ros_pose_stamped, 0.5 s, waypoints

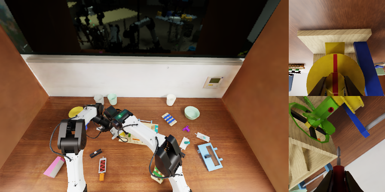R 371 40 185, 53 -14 -84, 68 66 32, 11. L 392 125 76, -10 -72 -69, 99 -15 1, 18. Camera -57 -32 886, 69 -3 -73, -1 -100 3
right_pose: {position: {x: 0.3709, y: 0.0396, z: 0.1852}, orientation: {x: 0.410, y: 0.866, z: 0.051, w: 0.280}}
right_gripper: {position: 0.0109}
left_pose: {position: {x: 0.3924, y: 0.1254, z: 0.0759}, orientation: {x: 0.697, y: 0.598, z: -0.297, w: 0.262}}
left_gripper: {position: 0.0179}

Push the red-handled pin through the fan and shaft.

right_pose: {position: {x: 0.3780, y: 0.0617, z: 0.1625}, orientation: {x: 0.229, y: 0.930, z: -0.039, w: 0.286}}
right_gripper: {position: 0.0000}
left_pose: {position: {x: 0.3923, y: 0.1255, z: 0.0757}, orientation: {x: 0.697, y: 0.598, z: -0.297, w: 0.261}}
left_gripper: {position: 0.0036}
